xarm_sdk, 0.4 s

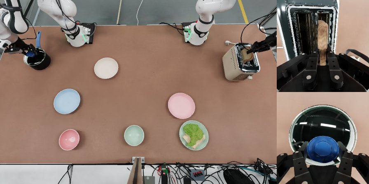R 211 -824 124, -1 1 -100, 16 -99 -1, 64. L 284 785 218, -2 -35 -94, -5 -94 35, 15. Camera 863 22 1042, -34 -1 -94, 0 100 -1
right.set_servo_cartesian([211.3, -824.3, 124.5, -179.6, 0.7, 9.3])
right.set_gripper_position(619)
left.set_servo_cartesian([284.1, 785.3, 218.1, 159.5, 0.0, -3.1])
left.set_gripper_position(145)

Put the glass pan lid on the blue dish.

right.set_servo_cartesian([210.5, -826.2, 156.5, -180.0, 0.4, 8.9])
right.set_gripper_position(233)
left.set_servo_cartesian([288.4, 784.2, 291.4, 159.8, 0.0, -2.9])
left.set_gripper_position(139)
